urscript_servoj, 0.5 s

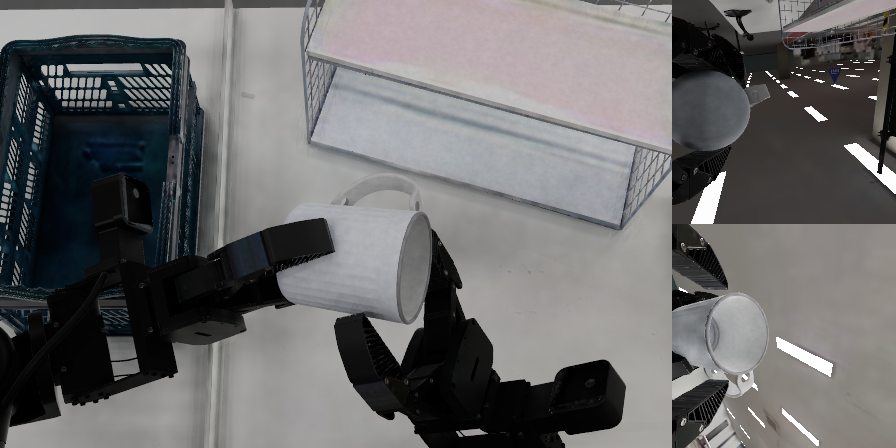R joints 3 -18 44 -84 -67 -49 52, 372 -31 338, 54 51 67, 84 -36 -40, 102. L joints -7 14 -4 -88 90 72 -34, 383 -16 332, 21 -91 35, -16 32 93, 82. Camera 149 -2 932, 39 -1 -92, -3 -100 0
servoj([0.0455, -0.3199, 0.7647, -1.4690, -1.1695, -0.8603, 0.9090]) # right
rq_move(0) # right
servoj([-0.1272, 0.2455, -0.0645, -1.5348, 1.5696, 1.2569, -0.5945]) # left
rq_move(51) # left

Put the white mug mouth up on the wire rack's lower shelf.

servoj([0.0160, -0.3335, 0.8031, -1.4830, -1.1629, -0.8737, 0.8582]) # right
rq_move(139) # right
servoj([-0.1272, 0.2455, -0.0645, -1.5346, 1.5691, 1.2562, -0.5956]) # left
rq_move(151) # left
